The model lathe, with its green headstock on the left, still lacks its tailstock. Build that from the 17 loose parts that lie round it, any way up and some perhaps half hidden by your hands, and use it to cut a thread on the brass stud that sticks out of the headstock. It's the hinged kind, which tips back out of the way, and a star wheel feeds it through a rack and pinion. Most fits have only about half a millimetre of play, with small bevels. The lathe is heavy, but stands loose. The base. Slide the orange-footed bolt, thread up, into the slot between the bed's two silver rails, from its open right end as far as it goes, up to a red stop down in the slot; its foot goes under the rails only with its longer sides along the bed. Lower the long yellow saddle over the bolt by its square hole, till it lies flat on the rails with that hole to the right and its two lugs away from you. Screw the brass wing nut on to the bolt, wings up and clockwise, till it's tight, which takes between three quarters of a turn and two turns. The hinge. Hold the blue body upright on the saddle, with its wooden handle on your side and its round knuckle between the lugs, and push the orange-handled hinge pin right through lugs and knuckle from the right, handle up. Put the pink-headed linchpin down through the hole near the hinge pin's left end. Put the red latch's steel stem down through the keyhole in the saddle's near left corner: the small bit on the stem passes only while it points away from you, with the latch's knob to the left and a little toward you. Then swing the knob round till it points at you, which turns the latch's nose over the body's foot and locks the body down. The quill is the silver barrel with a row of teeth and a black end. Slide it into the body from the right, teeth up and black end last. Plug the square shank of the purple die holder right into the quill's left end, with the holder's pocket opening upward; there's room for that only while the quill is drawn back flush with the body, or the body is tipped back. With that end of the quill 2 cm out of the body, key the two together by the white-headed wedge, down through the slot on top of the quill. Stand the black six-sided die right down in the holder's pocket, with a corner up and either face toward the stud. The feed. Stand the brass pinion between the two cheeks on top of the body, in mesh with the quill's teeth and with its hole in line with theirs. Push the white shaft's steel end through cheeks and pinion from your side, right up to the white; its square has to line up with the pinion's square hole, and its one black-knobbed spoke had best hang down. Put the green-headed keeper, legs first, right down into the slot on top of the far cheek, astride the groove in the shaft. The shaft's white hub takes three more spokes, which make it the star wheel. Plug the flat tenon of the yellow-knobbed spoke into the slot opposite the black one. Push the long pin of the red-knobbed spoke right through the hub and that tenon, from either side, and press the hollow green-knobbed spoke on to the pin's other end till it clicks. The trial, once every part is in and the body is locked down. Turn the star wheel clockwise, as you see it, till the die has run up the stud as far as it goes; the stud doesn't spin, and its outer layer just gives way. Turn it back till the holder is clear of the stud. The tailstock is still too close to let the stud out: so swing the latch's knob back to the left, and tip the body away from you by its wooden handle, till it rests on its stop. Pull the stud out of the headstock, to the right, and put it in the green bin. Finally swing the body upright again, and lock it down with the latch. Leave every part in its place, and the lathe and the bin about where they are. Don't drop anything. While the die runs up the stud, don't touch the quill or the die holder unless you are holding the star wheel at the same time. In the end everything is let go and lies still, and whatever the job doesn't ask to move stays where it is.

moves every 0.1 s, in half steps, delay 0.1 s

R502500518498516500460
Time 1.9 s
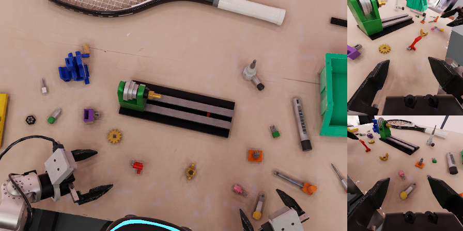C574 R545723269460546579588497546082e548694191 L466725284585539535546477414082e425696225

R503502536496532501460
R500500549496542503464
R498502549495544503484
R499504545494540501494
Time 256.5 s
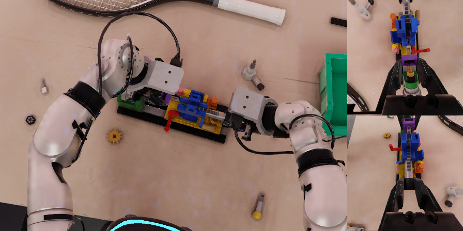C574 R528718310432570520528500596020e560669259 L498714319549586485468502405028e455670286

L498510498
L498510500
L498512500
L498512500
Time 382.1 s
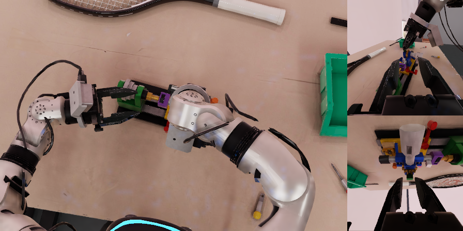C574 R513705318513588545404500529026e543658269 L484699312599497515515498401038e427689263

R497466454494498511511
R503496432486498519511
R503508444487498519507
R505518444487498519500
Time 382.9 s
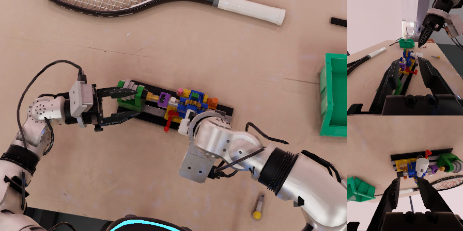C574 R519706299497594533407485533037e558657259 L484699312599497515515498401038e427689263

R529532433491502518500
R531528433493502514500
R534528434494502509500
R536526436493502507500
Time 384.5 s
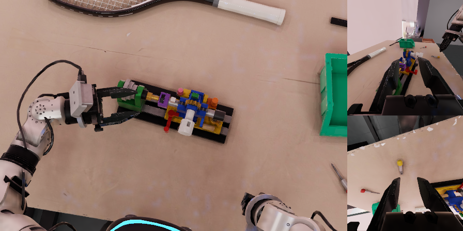C574 R543719265500598521408492537037e572654227 L484699312599497515515498401038e427689263

R509514472493494495500
R509514472493494495500
R509514474493494495500
R505512476491494496500
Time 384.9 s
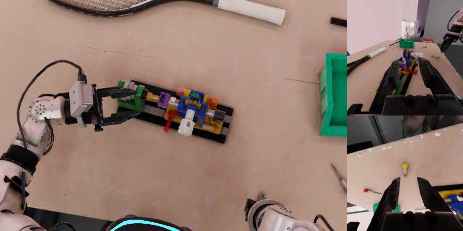C574 R545721262503598519406496535037e572654226 L484699312599497515515498401038e427689263

R502510479493496497500
R501508484494498499500
R499508486
R499506486
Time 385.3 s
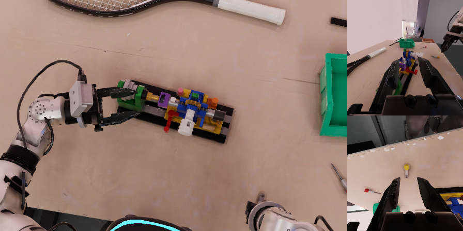C574 R545721261504598518406498533037e572654226 L484699312599497515515498401038e427689263

R499506486
R500506490
R499504494
R499502496
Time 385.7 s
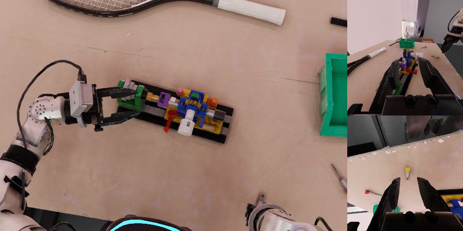C574 R546722260504599516406498533037e572654226 L484699312599497515515498401038e427689263

hold
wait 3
R500516502
R503534504
R503530505
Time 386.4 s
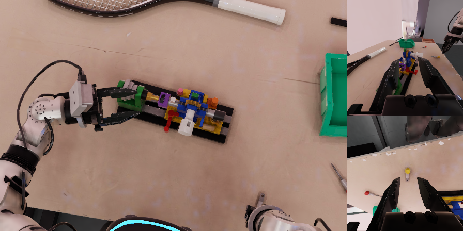C574 R545724259503599515405498532037e572654226 L484699312599497515515498401038e427689263

R506526509
R504524509502500498500
R502528508
R504520507
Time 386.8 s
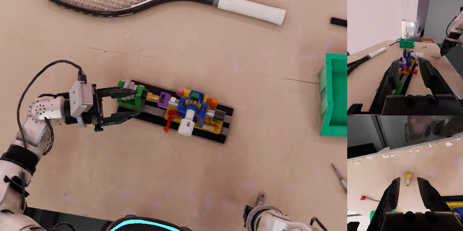C574 R545729260503599514405499532037e573657229 L484699312599497515515498401038e427689263

R505516505
R503514505
R501514506
R501516506
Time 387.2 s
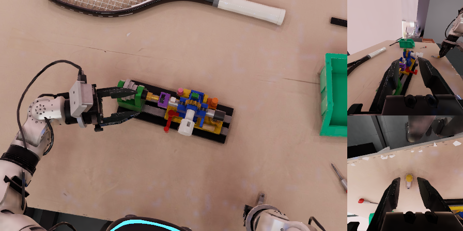C574 R546732260504599515405499532037e573660231 L484699312599497515515498401038e427689263

R503516505
R503514505
R501508506
R501504504
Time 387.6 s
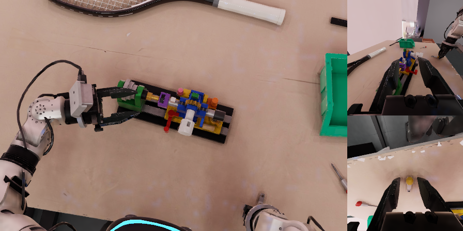C574 R546734260504599515405499532037e573661232 L484699312599497515515498401038e427689263

R500502502500498500464
R500500502500498500464
R500500502500498500477
R500500502500500500486
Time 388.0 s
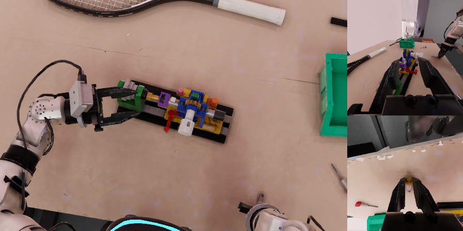C574 R546734261504599515405499532015e573661232 L484699312599497515515498401038e427689263

R500500502500500500486
R500500502500500500486
hold
hold
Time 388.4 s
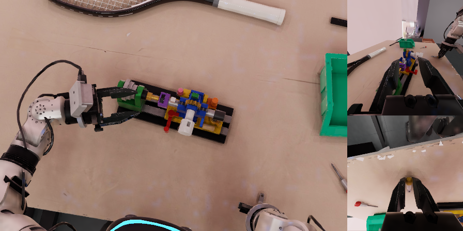C574 R546734261504599515405499531015e573661232 L484699312599497515515498401038e427689263

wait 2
R500488500
R500476498
R499456496
R495442495
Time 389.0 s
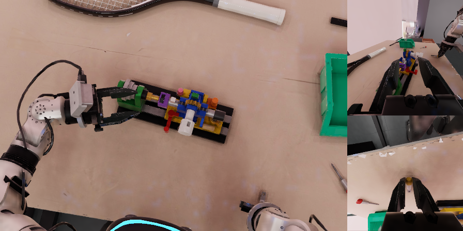C574 R547732261505599515405500531015e573659231 L484699312599497515515498401038e427689263

R485440495494506511490
R474446493488512521490
R469454496482518530490
R470460502480522533490
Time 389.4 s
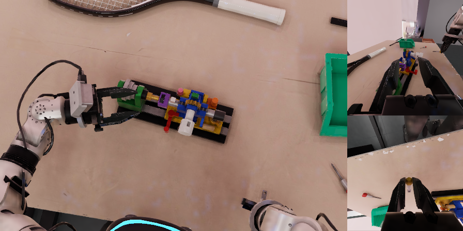C574 R545723261499599512407494535015e572655227 L484699312599497515515498401038e427689263

R469462510480524535490
R468464513481526536490
R467464517481524538490
R467462521481524538490
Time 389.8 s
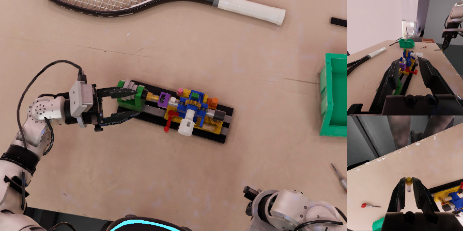C574 R540716262478598500416481551015e572654229 L484699312599497515515498401038e427689263

R468462525481524536490
R469462527481526536490
R469462529483526536490
R469462529483526538490
